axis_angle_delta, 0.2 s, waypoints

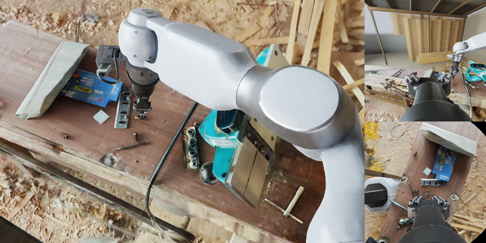R 603 23 26, 2 10 -100, 99 -14 0, 21. L 420 330 258, 93 -26 -25, -26 -96 0, 90. Camera 121 -26 941, 44 -4 -90, -10 -100 0

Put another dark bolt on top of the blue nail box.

right position: 0.0 0.0 -1.0; rotation: 0.22 -0.11 -0.97 2.7; gripper: 2.1
